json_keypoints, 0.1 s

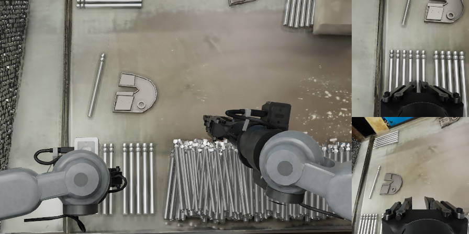R 461 -127 131, 49 34 -80, 3 -93 -38, 29. L 375 98 15, 26 0 -97, 2 -100 1, 10. Camera 112 -49 1229, 31 -1 -95, -2 -100 0
{"right": {"points": [401.6, -168.1, 227.5, 459.9, -104.4, 140.6, 461.2, -149.6, 122.1]}, "left": {"points": [343.7, 98.2, 131.3, 375.0, 82.9, 15.6, 374.5, 112.5, 15.3]}}

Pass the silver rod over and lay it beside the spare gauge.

{"right": {"points": [415.2, -144.2, 222.9, 471.9, -74.0, 140.4, 473.3, -116.5, 118.9]}, "left": {"points": [348.1, 98.1, 144.1, 379.7, 87.3, 28.4, 379.3, 107.3, 28.2]}}
